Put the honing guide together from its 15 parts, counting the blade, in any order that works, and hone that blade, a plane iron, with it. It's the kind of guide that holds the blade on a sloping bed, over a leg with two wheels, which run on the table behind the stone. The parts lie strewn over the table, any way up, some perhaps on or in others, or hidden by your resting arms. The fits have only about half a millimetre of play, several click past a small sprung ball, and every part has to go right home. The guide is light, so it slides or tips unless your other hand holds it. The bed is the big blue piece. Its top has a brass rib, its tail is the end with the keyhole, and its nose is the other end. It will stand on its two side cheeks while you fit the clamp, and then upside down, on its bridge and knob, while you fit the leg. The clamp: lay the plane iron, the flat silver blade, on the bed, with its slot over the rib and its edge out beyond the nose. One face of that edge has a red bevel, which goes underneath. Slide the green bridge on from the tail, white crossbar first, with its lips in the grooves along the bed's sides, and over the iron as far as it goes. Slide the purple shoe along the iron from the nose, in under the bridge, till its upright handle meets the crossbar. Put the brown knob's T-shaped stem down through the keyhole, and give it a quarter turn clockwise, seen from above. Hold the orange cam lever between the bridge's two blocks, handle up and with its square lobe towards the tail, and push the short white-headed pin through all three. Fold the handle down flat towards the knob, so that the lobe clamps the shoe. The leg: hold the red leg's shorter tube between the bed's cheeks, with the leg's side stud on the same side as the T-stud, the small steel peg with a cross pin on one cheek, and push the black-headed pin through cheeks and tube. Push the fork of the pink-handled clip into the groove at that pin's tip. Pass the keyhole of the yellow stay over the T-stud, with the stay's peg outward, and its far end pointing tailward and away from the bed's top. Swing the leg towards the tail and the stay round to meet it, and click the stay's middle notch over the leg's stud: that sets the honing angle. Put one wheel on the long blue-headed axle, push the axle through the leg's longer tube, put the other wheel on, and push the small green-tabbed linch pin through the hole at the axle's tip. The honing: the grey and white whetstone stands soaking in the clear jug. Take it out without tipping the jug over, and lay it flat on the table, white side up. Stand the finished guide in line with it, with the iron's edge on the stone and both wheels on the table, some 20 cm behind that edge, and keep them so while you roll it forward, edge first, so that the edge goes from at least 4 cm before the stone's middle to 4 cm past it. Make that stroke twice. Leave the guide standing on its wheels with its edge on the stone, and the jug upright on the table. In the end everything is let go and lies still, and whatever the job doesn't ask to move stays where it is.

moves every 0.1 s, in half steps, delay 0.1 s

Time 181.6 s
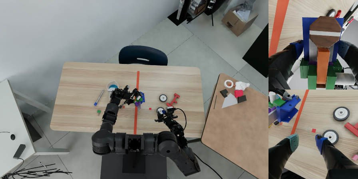C570 R543792317463560571593531522030e572745231 L509809347580560503552428546060e462755297

L520480505478472478490
L514482508478472478490
L514482508480472479490
L513482510479470481490
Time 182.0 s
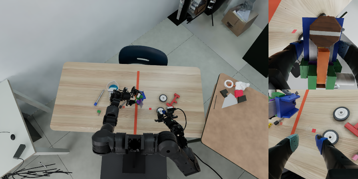C570 R543791317463560571593531522030e572745231 L510807348585552512532432566060e463757294

L514486504488482484490
L513490498496496491490e517502494
L510492499e516500500
L515486502501500491490
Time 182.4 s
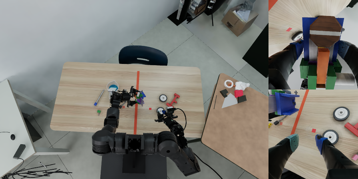C570 R543791317463560571593531522030e572745231 L510807349585550517522436574060e464759291

L515484502502502492490
L512486503501502494490
L508490502
L506494501
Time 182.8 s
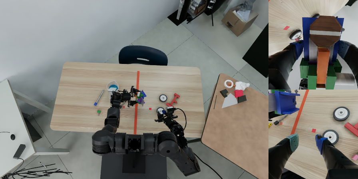C570 R543791317463560571593531522030e572745231 L511806349586547517520436574060e465759291

L503498499
hold
hold
hold
R494502506491504511540
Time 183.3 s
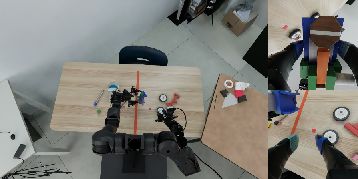C570 R543791317463560571593531522030e572745231 L512806349587547517520435574060e465759291

R489506512482508524540
R488504521479512529538
R486504520479512529518
R485504522481510528507
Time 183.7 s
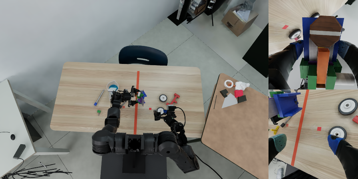C570 R541792319458562566587548511078e572748234 L512806349587547517520435574060e465759291

R484504521480510530500
R485504522480512530500
R485504522480512530500e468538523
R484504521480512530500e458542524
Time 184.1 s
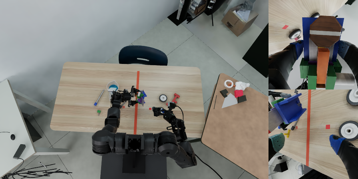C570 R538794322449562559576565496082e570752239 L512806349587547517520435574060e465759291

R485500526481514533500
R485500526481512533500
R486502524480512530500e461532531
R483502522480512530500e452534532
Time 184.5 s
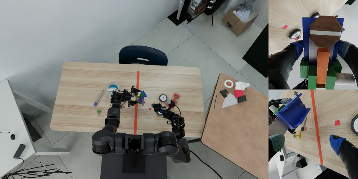C570 R535795325440559554559578480082e564758244 L512806349587547517520435574060e465759291

R482500527481514533500
R485500526479514532500
R486502524479512532500
R483500522479510532500e456522537
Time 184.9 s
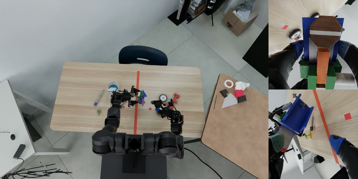C570 R532796329433554551539584463082e558763250 L512806349587547517520435574060e465759291

R483502522479512532500e448522539
R481498528480514535500
R482500524479512532500
R484500523479512532500
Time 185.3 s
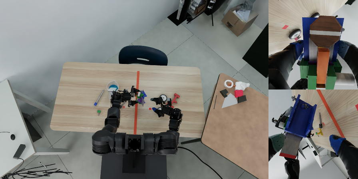C570 R529797333426547548518583447082e551766257 L512806349587547517520435574060e465759291

R483500522479512532500e460508537
R489500515489506519500e460508530
R487494518491508520500
R488496516488508521500
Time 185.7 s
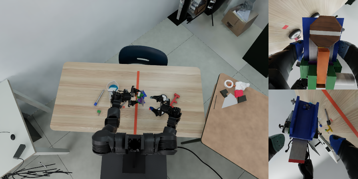C570 R526798336422540548501577436082e546767262 L512806349587547517520435574060e465759291

R489500515488508521500
R489500515488508521500
R489498515487506523500e478500526
R487498515487506523500e477498528
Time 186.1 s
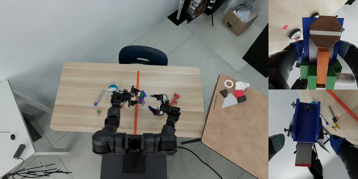C570 R525798338419534548488570430082e544767265 L512806349587547517520435574060e465759291

R489496515493506517500
R493496508497502505500
R498496503
R499496502
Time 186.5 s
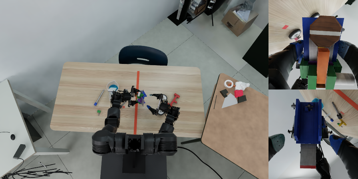C570 R523798339418530549480565427082e542767268 L512806349587547517520435574060e465759291

hold
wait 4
R494502503
R489504507
R486504508
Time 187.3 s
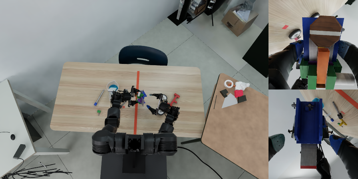C570 R523798340418530549480565427082e541767269 L512806349587547517520435574060e465759291

R486504508
R484506507
R484506507
R484506507
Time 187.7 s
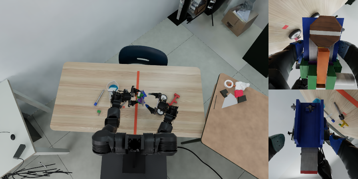C570 R520799341418530549479565427082e540767270 L512806349587547517520435574060e465759291

R484504507
R483504506
R484504507
R485506505
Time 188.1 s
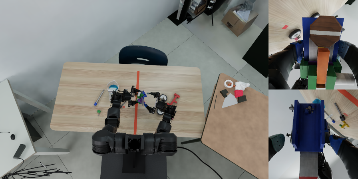C570 R518800343418530549479565427082e538767271 L512806349587547517520435574060e465759291

R485506505
R484506507
R484504507
R484504507500496500500
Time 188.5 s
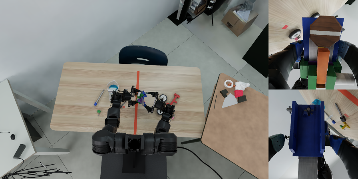C570 R516801344418530549479565427082e538767272 L512806349587547517520435574060e465759291

R488504505
R495502501
hold
hold
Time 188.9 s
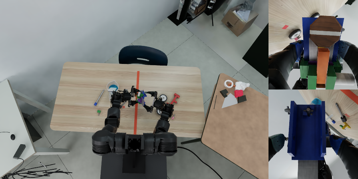C570 R514801345417529548480564426082e537766273 L512806349587547517520435574060e465759291

hold
R498500499501500498460
R500500500500500500460
R500500500500500500460
R500500500500500500460
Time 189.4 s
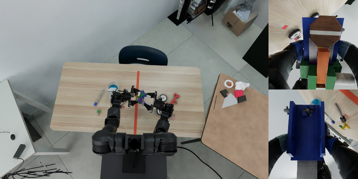C570 R514801345418530548481565426060e537766273 L512805349587547517520435574060e465759291

R500500500500500500460
R500500500500500500460
hold
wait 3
L500500500500500500514
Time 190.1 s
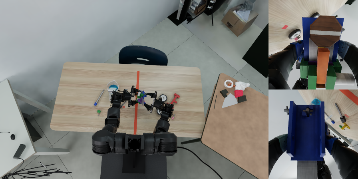C570 R514801345418530548481565426060e537766273 L512805349587547517520435574060e465759291

L500500500500500500514
L500500500500500500511
R498494499 L495504501
R497492501 L495504501
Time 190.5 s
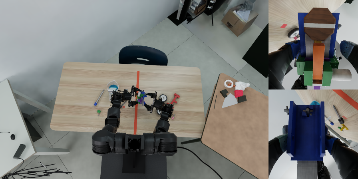C570 R514803344418532548481564426060e537766273 L512805349587545517520435573073e466759292

R499494502 L497504501
R499496502 L497504501
R501496503
hold
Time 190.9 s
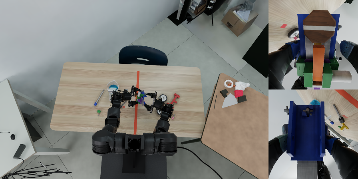C570 R514802344418531548481564426060e537766273 L512805349587545517520435573073e465759291

L481494496
L469488494
L463490492
R501506498 L473500494
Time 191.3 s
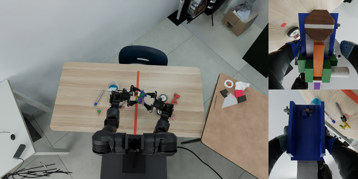C570 R514801345417530548480565426060e537766274 L510802349588545517520434572073e464760290

L479500492
L480498491
L480498491
L482500492
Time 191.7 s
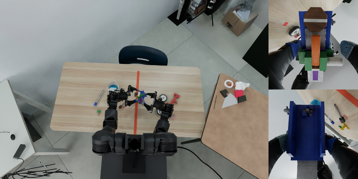C570 R514802344418531548481564426060e537766273 L506801349587545518520434572073e462761288

L484500491
L483500493
L483498493
L488502493
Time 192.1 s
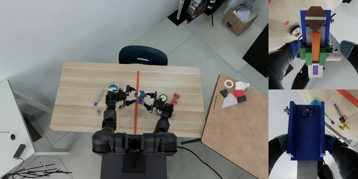C570 R514802344418531548481564426060e537766273 L503799348587545517520434572073e461762287

L492504493
L497506494
L498506496
L498504496
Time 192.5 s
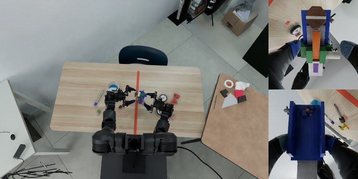C570 R514802344418531548481564426060e537766273 L502799348587546517520434572073e460762287

L498504496
L498504496
L499504497
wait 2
R506498494499494486490
R511498488498488471490
R513498485500484463490
R516500484500484461490
R514500483499484462490
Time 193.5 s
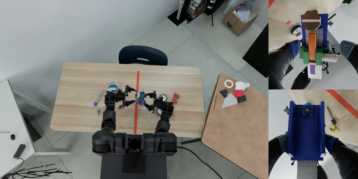C570 R515801342421546541499566424060e538767271 L502800348587546517520434573073e460762287

R512500484500482463490
R512500484503482463490
R512502484503482463490e536498490
R512502484503482463490e539496492
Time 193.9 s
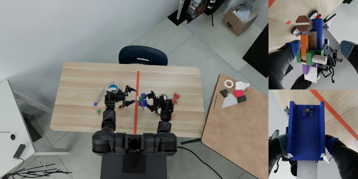C570 R517801339430564532524563426060e542767270 L502800348587546517520434573073e460762287

R514506483504480461490
R512504484507480465490
R509500484507480467490
R507502483508480466490
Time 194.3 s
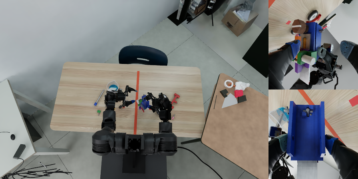C570 R518802335444579525549556434060e546767269 L502800348587546517520434573073e460762287

R509502484510480467490
R507502483512478468490
R511506485513478466490
R509506484513478466490
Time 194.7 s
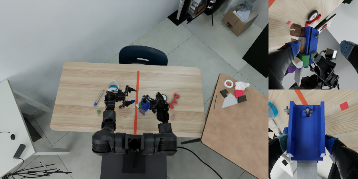C570 R519801332458588523570548446060e547767267 L502800348587546517520434573073e460762287

R509506484514478467490
R509506484518476469490
R507508483520476470490e494504474
R506508485521476471490e486506469
